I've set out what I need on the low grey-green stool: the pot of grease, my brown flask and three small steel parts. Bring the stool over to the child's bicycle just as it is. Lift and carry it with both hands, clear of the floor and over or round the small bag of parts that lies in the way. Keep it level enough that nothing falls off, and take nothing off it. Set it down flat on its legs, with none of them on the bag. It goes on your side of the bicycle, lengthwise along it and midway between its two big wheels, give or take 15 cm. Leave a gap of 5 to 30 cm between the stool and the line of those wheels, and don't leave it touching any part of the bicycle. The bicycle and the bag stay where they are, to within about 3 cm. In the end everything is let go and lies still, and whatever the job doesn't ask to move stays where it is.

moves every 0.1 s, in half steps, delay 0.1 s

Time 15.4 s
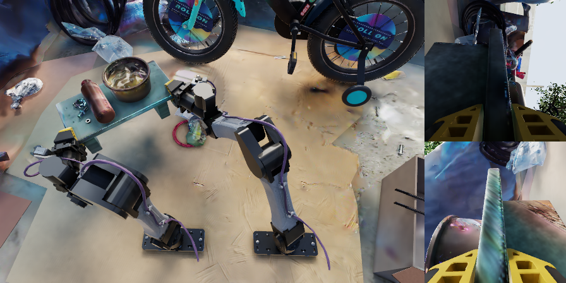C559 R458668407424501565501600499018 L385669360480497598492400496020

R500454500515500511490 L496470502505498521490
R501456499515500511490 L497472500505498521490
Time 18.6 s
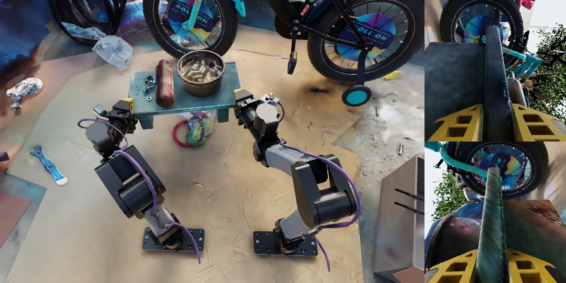C559 R521662392463501593500600499018 L434664385531494595493400496020

R568490478518510500490 L566514511506500511490
R579492475518512500490 L579514514505504510490
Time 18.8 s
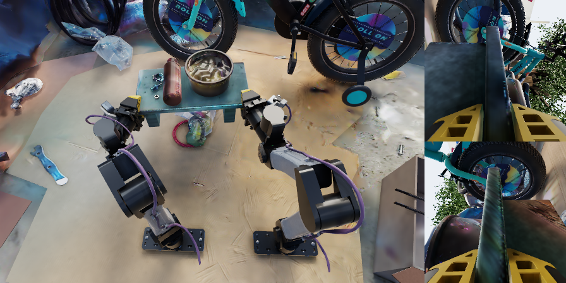C559 R526662391466501594500600499018 L439663387535493594493400496020

R565492478518508500490 L564514510505500510490
R564492480517508499490 L563516511505500510490
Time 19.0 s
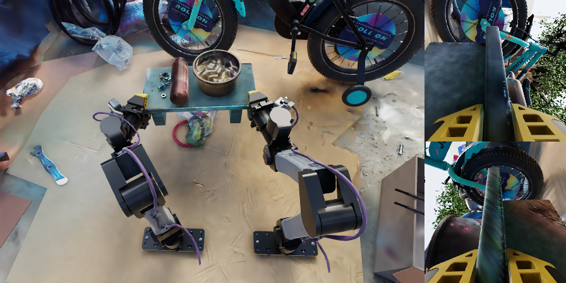C559 R533662390470500595500600500018 L446663389538493592492400496020

R564492483517508499490 L564516510505500510490
R574492481517510499490 L576518515503502511490
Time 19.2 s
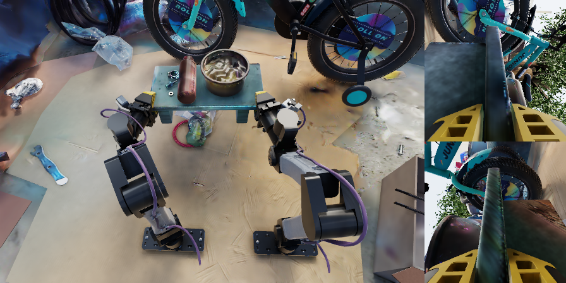C559 R538662389473500596500600500018 L451663391541493591492400495020

R560492481516506501490 L561518510503498511490
R560492481517506499490 L561518510503498511490
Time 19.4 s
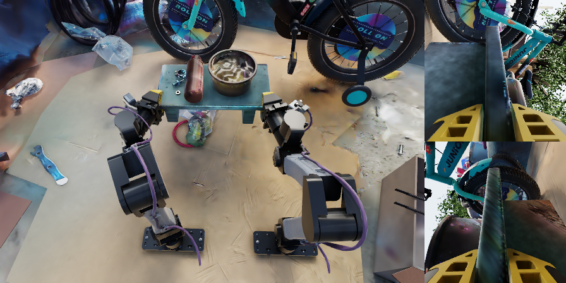C559 R544662388476500597500600500018 L458663393544493590492400496020

R563488484517506499490 L563516511505498510490
R573486482518506498490 L574512513506500511490
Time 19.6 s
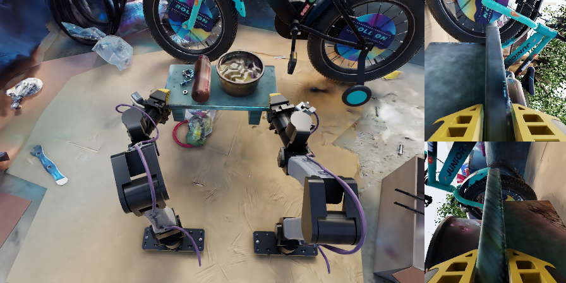C559 R549663388479501598500600499018 L463664394545494589492400497020

R557482482520504499490 L560510511508500510490
R556482483520504499490 L559508513509500511490
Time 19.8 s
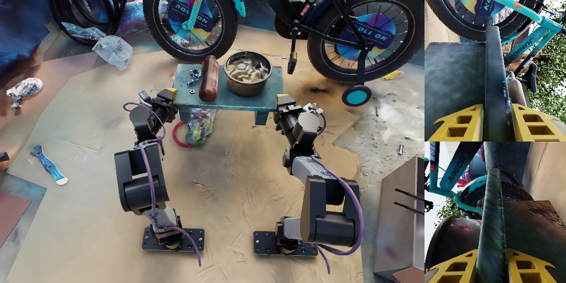C559 R556663387481502598500600498018 L470664395547494588492400498020

R559480486520504499490 L562508515509500511490
R572478487520506499490 L575506522509502511490
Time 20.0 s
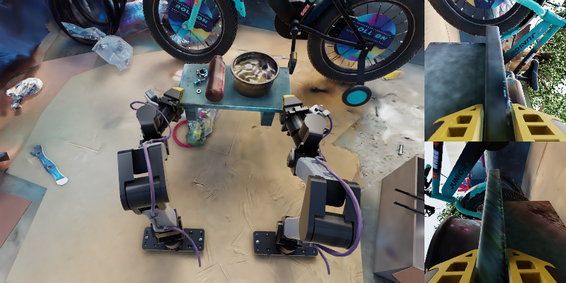C559 R561664386483502599500600498018 L474665396549495587492400498020

R559478489520504499490 L563506520509500511490
R558478493521502498490 L563508522509500511490
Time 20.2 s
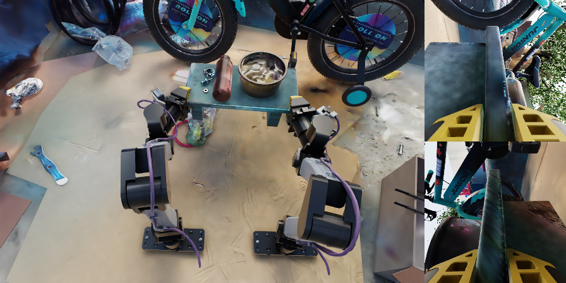C559 R567664385486502599499600498018 L481664397551495586493400498020

R562478497520502496490 L564510525509500511490
R574478499520502496490 L578512530509500511490
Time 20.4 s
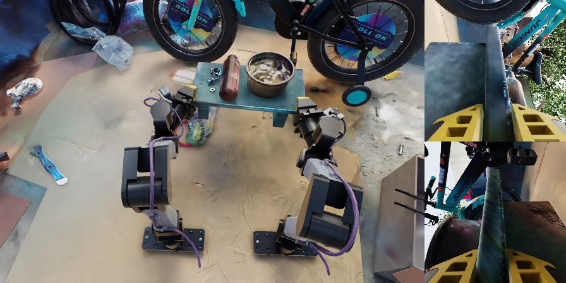C559 R572664384488502599499600498018 L486664397552495585493400498020

R558478504520500496490 L562512527510498509490
R557478511521498495490 L559516527510496509490
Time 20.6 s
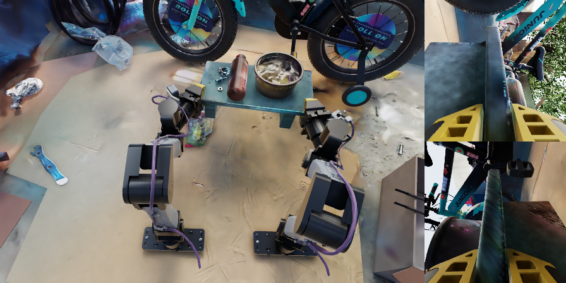C559 R579664382492502600498600498018 L493664398555495583493400499020

R562478515521496495490 L559516527510494509490
R576476517521496495490 L574514529510494509490
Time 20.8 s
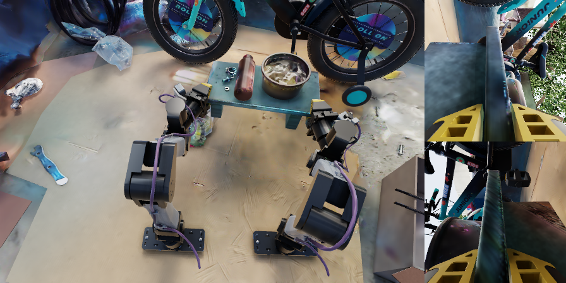C559 R583664382493502600498600498018 L498664399556496583494400499020

R560472514522494493490 L561512525510494509490
R556488513522494493490 L558528523512494508490
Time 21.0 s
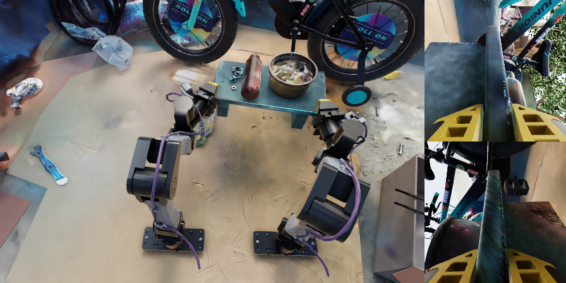C559 R590665383494503600498600497018 L505664401557496582494400500020

R555506514522494493490 L553548521512492508490
R563522517522494493490 L561564522510492509490
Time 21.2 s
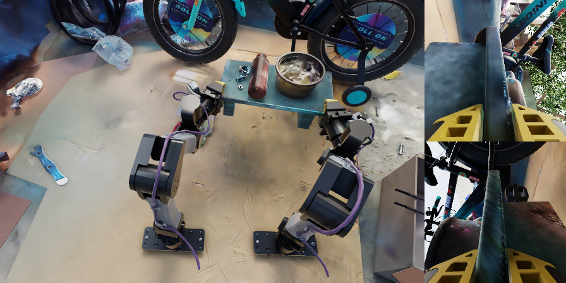C559 R594665383495502600498600498018 L510665401557496582494400499020

R547514510521492495490 L548556516510494509490
R534524507522492493490 L533566511513494509490
